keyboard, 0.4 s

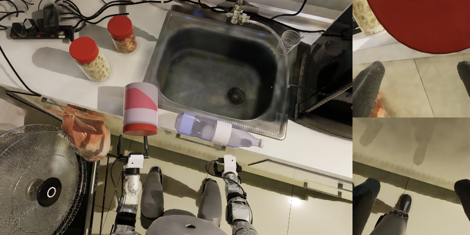R 230 1052 94, 5 81 58, 100 -6 0, 78. L -157 796 162, -4 -1 100, 96 28 4, 78. Camera 786, 0 96 29, 100 0 0

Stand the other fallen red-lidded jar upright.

L> d18 f1 w3 i2 e3 l7
